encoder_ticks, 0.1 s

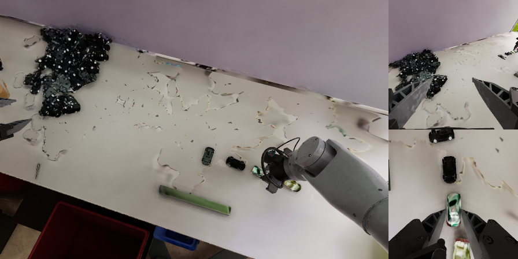R joints -5 -51 -40 -70 55 13 37, 456 -187 16, 7 33 -94, 98 -21 -1, 28. L joints 152 -23 -139 -82 -54 4 -50, 360 515 197, 75 -37 -55, -45 -89 -1, 83. Camera 156 -51 848, 41 13 -90, 30 -95 0
1993,1472,1594,1249,2677,2196,2467,28,3773,1781,469,1117,1431,2097,1474,83

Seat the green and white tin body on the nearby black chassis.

1994,1473,1595,1244,2676,2198,2464,20,3773,1781,469,1117,1431,2097,1474,83
